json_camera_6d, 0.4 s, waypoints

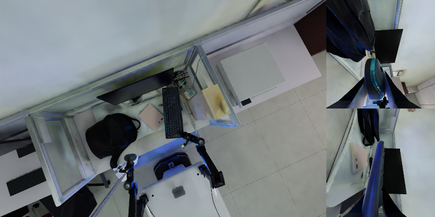R 125 196 1108, -92 -38 7, -5 -8 -100, 12. L -273 402 1086, -9 -99 9, -1 -9 -100, 36. Camera 1339, 0 -9 -100
{"right": {"position": [0.125, 0.196, 1.108], "rotation": [-0.382, 0.922, -0.059, -0.047, -0.083, -0.995], "gripper": 0.012}, "left": {"position": [-0.273, 0.402, 1.086], "rotation": [-0.996, 0.094, -0.003, -0.005, -0.091, -0.996], "gripper": 0.036}}

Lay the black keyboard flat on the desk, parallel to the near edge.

{"right": {"position": [0.059, 0.333, 1.076], "rotation": [-0.683, 0.728, -0.054, -0.047, -0.118, -0.992], "gripper": 0.000}, "left": {"position": [-0.272, 0.401, 1.086], "rotation": [-0.996, 0.093, -0.003, -0.006, -0.091, -0.996], "gripper": 0.015}}
